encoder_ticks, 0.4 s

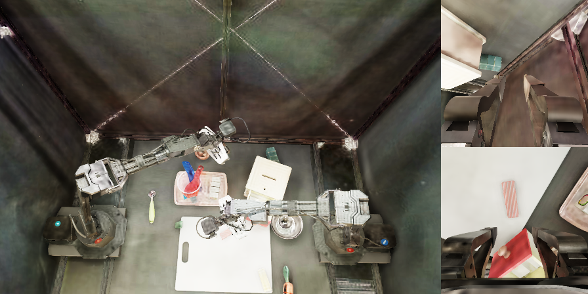R joints -5 16 2 0 72 -30, 28 -47 122, 1 -1 -100, 90 44 0, 47. L joints 32 19 -4 0 36 -1, 309 -13 174, 33 -52 -79, 84 54 0, 20. Camera -219 11 1253, 44 0 -90, 2 -100 2
1997,2233,2072,2048,2862,1710,47,2413,2259,2005,2046,2461,2041,20

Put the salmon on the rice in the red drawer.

2014,2322,2114,2042,2730,1642,46,2413,2259,2005,2046,2461,2041,20
